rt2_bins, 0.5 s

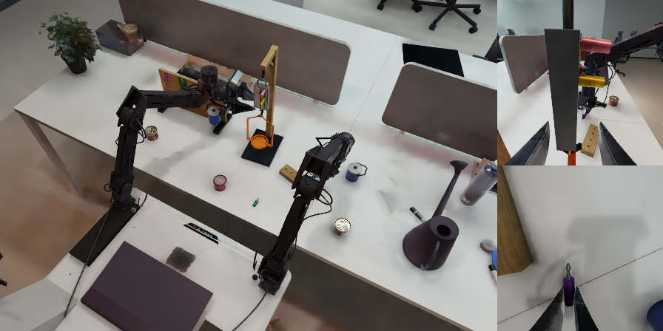R 450 -289 30, 6 19 -98, 89 -45 -3, 10. L 449 8 282, 13 -99 -1, -99 -13 3, 46. Camera -399 -448 1189, 53 30 -80, 49 -87 0

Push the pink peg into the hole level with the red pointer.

0 128 129 117 128 128 128 255 128 128 128 128 128 128 122
